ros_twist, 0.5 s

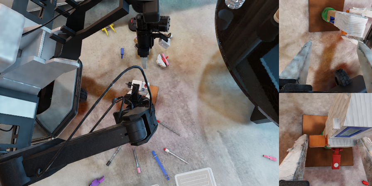R 303 -2 122, 27 74 -62, 96 -22 15, 70. L 324 108 239, 8 -43 -90, -13 -90 42, 69. Camera 298 -308 987, 0 33 -94, 100 0 0

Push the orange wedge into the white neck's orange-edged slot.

right_twist: {linear: {x: -0.001, y: 0.002, z: 0.000}, angular: {x: 0.01, y: 0.00, z: 0.00}}
right_gripper: {position: 0.080}
left_twist: {linear: {x: 0.000, y: 0.000, z: 0.000}, angular: {x: 0.00, y: 0.00, z: 0.00}}
left_gripper: {position: 0.070}
